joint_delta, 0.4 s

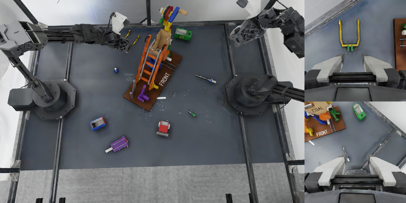R joints -50 -48 33 -1 73 2, 154 -332 299, 38 33 -86, 66 -75 0, 45. L joints 35 9 31 34 23 -49, 276 138 69, 43 -29 -86, -55 -83 0, 41. Camera -319 -13 968, 30 1 -95, -2 -100 -1

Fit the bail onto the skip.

R500500500500500500501 L505520503513486482499
